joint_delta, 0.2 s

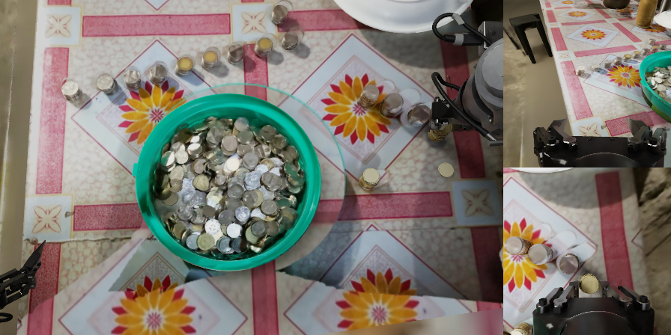R joints 28 26 -80 98 141 -41 49, 482 -322 47, 17 1 -99, -6 -100 -2, 27. L joints 119 -71 -70 -136 -27 31 30, 296 323 119, 78 -22 -59, -26 -97 2, 88. Camera 115 -11 989, 31 0 -95, -1 -100 0

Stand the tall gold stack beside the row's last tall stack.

R662551280454459499351473
